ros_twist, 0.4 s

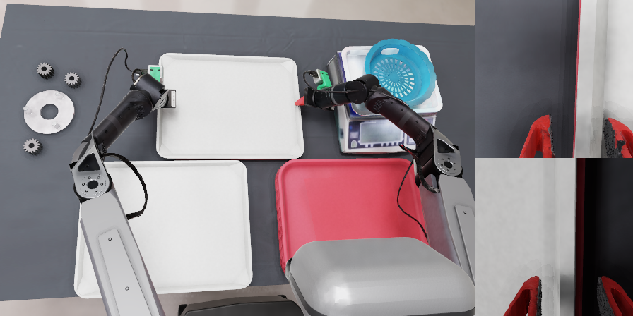R 620 -153 41, 22 39 -89, -3 -91 -40, 24. L 636 291 41, 35 0 -94, -3 -100 -1, 24. Camera 183 206 1010, 27 -14 -95, -7 -99 13

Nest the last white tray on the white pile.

right_twist: {linear: {x: -0.001, y: -0.001, z: -0.007}, angular: {x: 0.00, y: 0.00, z: 0.00}}
right_gripper: {position: 0.025}
left_twist: {linear: {x: -0.001, y: -0.001, z: -0.008}, angular: {x: 0.00, y: 0.00, z: 0.00}}
left_gripper: {position: 0.025}
